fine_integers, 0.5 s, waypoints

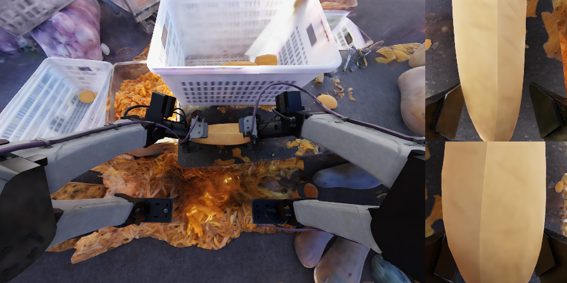R 279 -119 49, 10 77 -63, 97 7 24, 78. L 265 41 54, 5 -84 -55, -99 4 -15, 87. Camera 74 1 564, 32 0 -95, 1 -100 0
27868,-11927,4874,-15894,-19044,-10048,7837,26544,4067,5416,15574,-17502,9990,8700

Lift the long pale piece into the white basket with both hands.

27868,-11927,4874,-15893,-19046,-10049,7100,27683,4600,5042,16745,-17990,11011,8670
